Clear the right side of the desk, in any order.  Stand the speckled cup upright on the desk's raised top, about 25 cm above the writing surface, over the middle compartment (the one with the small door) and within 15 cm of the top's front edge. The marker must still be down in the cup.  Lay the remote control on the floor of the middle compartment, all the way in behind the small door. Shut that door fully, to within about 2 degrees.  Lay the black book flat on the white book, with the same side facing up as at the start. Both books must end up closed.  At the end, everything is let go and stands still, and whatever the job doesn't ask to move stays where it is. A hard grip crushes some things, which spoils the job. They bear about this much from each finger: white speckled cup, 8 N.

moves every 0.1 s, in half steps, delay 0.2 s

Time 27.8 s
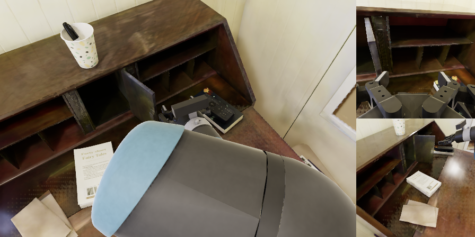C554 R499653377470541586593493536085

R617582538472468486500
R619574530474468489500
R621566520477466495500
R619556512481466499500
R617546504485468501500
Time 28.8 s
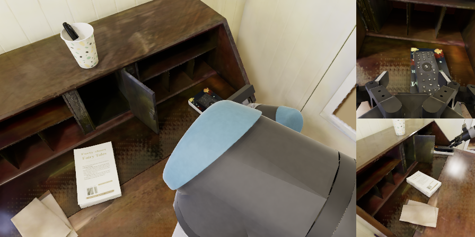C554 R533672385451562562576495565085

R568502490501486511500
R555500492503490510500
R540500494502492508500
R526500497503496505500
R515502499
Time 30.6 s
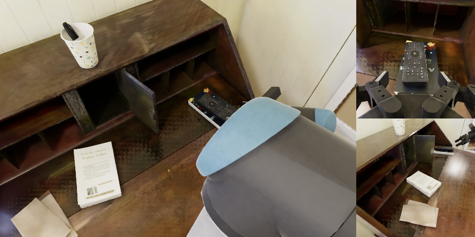C554 R547672383440557557569500572085

R456594549
R464576538
R475552525
R484528513
R492514507
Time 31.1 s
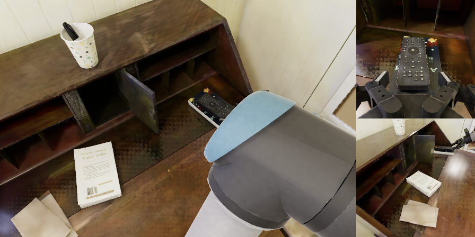C554 R543681388441557557569500572085

R495506503
R496504502
hold
hold
hold
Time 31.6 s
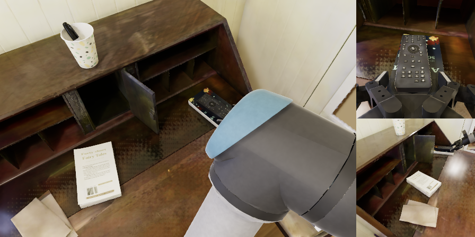C554 R541685389440557557569500572085

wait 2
R502498499500500500460
R502496499500500500460
R502496499500500500460
R502494499
R502494499500500500460
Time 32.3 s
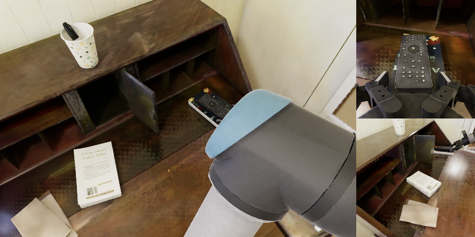C554 R541685390440557557569500573081

R502492499500500500460
R502492499500500500460
R502492499500500500460
R503486501500500500460
R503478501
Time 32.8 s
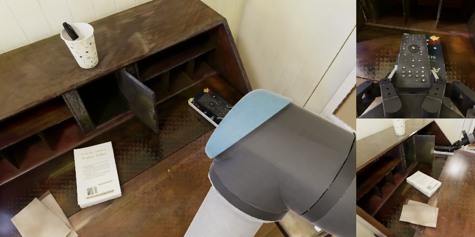C554 R541685389440557556569501573055

R500450488499502498490
R500426475
R495400446497506495490
R490384416497508495490
R487374393494510494490
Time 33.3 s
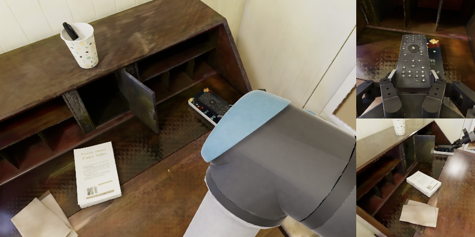C554 R541680388441558556569501572055

R484368379494512494490
R485400403495510496490
R486400400494510494490
R484398397494510494490
R486396396493510495490
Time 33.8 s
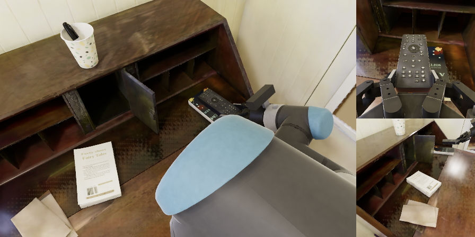C554 R539662375445561557572500569055

R483396395493510495490
R488424420495508496490
R491450446496506497490
R493474467
R497488481
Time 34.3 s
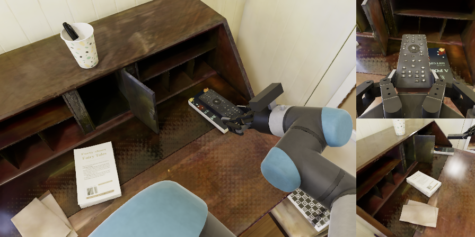C554 R538648361449564558575500566055

R499496489
R499500494
R500500496
hold
hold
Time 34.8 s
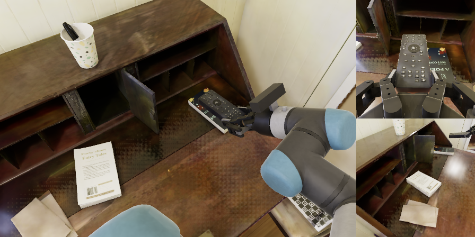C554 R537645358451565558576500565055

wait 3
R494504501
R477516499
R450532496496498497490
R417550491494498497490
R385570481490498494490
R354584471490500494490
